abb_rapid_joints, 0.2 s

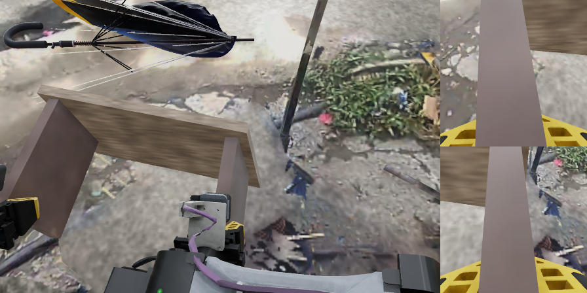R joints 79 113 90 -76 56 87, 202 6 159, 80 -24 -55, -16 -97 19, 24. L joints 38 51 36 -38 43 31, 245 357 163, 76 -27 -59, -21 -96 16, 26. Camera 3 -1 704, 55 2 -83, 1 -100 -2
T_ROB_R: MoveAbsJ [78.7,113.1,90.4,-75.6,56.5,86.6], vmax, fine, tool0;
T_ROB_R: g_MoveTo 24.3;
T_ROB_L: MoveAbsJ [37.5,50.6,35.7,-38.0,42.7,30.5], vmax, fine, tool0;
T_ROB_L: g_MoveTo 26.3;

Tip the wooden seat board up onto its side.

T_ROB_R: MoveAbsJ [78.7,114.1,91.3,-76.2,42.9,86.2], vmax, fine, tool0;
T_ROB_R: g_MoveTo 19.7;
T_ROB_L: MoveAbsJ [39.9,52.2,38.1,-50.5,36.3,36.1], vmax, fine, tool0;
T_ROB_L: g_MoveTo 21.2;
